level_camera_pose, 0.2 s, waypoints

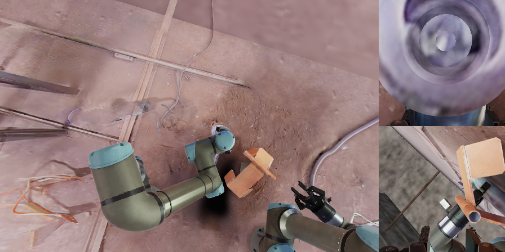R 482 1084 -78, -73 -1 68, -51 67 -54, 39. L 135 1209 107, 0 100 -1, 95 0 -32, 66. Camera 1239, 0 98 18, 100 0 0
R620771231427499568449567446039 L534802277500600499595500468066

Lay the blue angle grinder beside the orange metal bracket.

R620771230427500568449566445040 L534802277500600499595500468077
